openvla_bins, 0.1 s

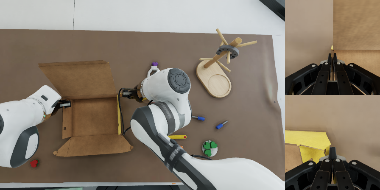R -56 8 672, -44 13 89, 90 7 44, 0. L -358 33 662, -4 -10 99, 100 -6 3, 6. Camera 751, 2 -15 -99

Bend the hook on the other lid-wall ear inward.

128 128 128 128 128 128 1 128 128 128 128 128 128 0
